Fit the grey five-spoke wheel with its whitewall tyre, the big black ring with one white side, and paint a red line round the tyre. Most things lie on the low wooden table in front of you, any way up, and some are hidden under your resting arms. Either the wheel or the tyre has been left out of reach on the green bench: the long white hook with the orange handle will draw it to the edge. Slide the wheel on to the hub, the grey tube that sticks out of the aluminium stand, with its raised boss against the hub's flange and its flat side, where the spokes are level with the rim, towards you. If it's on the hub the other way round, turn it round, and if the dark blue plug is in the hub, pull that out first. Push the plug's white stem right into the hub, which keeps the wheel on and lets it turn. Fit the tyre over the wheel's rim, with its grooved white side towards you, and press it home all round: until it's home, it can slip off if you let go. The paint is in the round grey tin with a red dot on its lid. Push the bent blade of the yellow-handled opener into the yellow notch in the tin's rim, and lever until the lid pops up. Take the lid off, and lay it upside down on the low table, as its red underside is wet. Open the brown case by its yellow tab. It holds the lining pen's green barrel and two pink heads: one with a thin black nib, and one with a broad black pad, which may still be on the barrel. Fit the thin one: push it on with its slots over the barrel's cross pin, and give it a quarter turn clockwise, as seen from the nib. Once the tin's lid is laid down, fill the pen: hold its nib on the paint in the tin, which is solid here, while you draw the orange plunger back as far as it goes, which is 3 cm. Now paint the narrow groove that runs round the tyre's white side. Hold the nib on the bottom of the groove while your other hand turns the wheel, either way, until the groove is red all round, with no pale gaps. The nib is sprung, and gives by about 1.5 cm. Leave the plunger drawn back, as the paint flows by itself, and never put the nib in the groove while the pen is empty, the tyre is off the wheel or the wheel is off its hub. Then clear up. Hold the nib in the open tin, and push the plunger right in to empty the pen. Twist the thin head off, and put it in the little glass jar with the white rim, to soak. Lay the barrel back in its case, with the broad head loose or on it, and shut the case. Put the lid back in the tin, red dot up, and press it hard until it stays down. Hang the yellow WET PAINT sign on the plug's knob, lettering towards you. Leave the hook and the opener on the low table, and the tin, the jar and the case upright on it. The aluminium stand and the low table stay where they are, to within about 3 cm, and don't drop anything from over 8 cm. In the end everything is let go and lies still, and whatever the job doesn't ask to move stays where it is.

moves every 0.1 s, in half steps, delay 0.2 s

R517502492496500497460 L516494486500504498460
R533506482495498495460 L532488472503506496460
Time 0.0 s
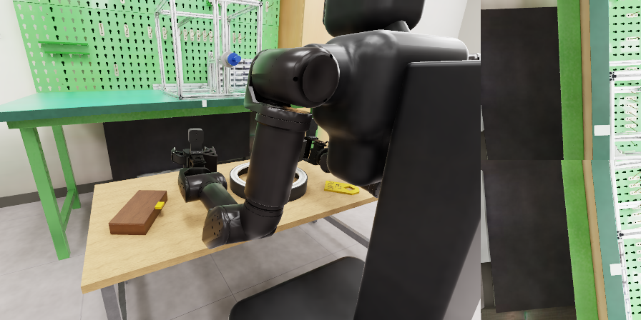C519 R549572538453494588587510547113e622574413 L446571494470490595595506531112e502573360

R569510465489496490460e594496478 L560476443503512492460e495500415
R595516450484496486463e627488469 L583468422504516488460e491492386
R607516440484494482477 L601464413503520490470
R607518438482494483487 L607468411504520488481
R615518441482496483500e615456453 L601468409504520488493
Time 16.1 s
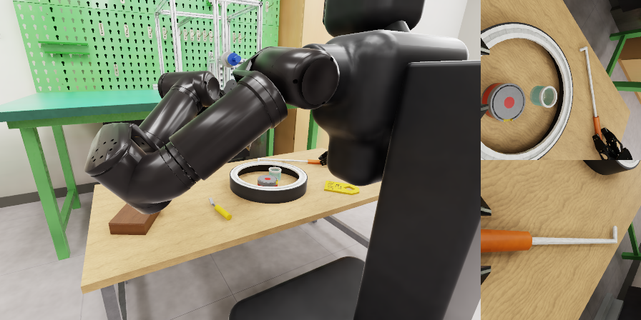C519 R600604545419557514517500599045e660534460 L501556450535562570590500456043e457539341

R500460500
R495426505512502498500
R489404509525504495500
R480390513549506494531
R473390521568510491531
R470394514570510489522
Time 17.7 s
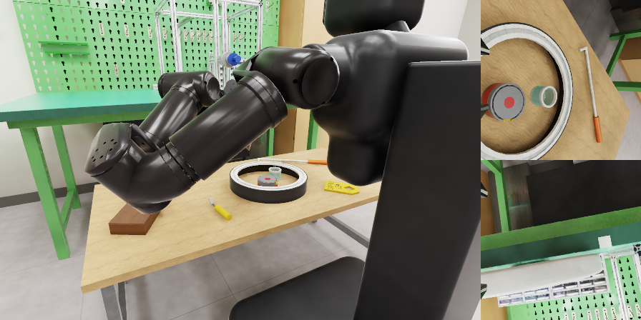C519 R590527565462505592507401508075e675516456 L501556450535562570590500456043e457539341

R489486509504504499500
hold
hold
hold
hold
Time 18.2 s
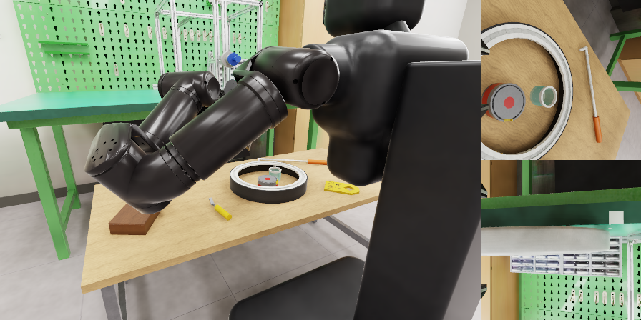C519 R588522569469500595500400500075e667522462 L501556450535562570590500456043e457539341

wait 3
R493500519
R487500539
R480498556
R479496568
R482496562
R487496551
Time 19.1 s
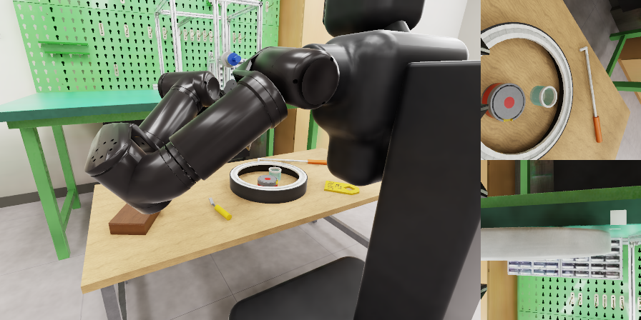C519 R584523579469501595500400501075e661524465 L501556450535562570590500456043e457539341

R488496541
R489498535
R493498519502500498460
R499498506502500498460
R500498500500498500460
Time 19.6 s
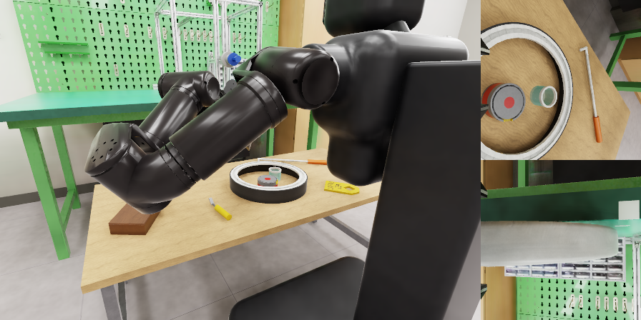C519 R581522589470501595500400501065e653525470 L501556450535562570590500456043e457539341

R498498500500498500466
R500500500500500500478
R500500500500500500477
R502500500500500500477
hold
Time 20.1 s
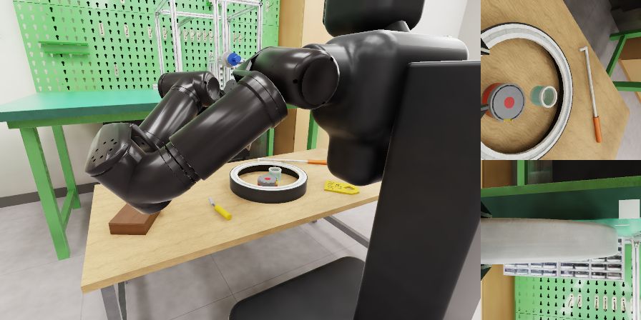C519 R581522589469500595500400500036e653524470 L501556450535562570590500456043e457539341

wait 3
R500486498
R501472496
R503462496
R501454496
R500460498
R500470498
R502480500
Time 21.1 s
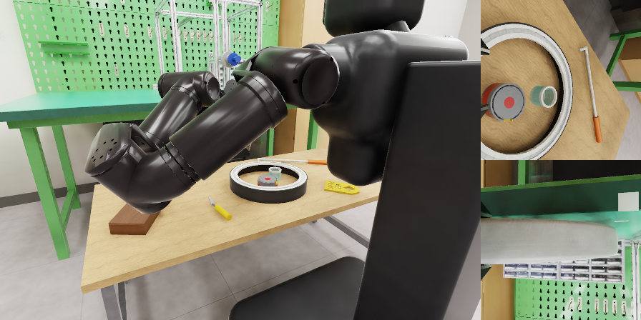C519 R581518588469503595499400503036e653523470 L501556450535562570590500456043e457539341

R502482500
R502482500
R502482500
R500482500
R500486500
R500490500
R500494500
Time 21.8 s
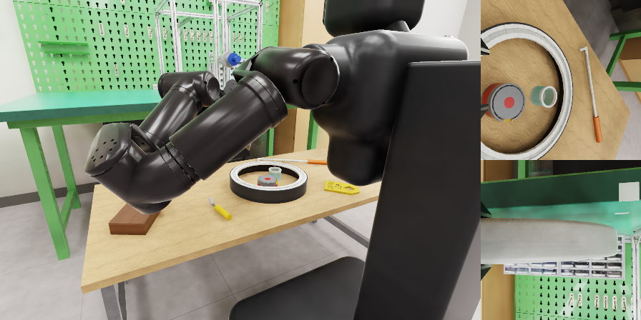C519 R581517588469502595499400502036e653523470 L501556450535562570590500456043e457539341

R500494500
R500494500
R500494500
R500494500
R500496500
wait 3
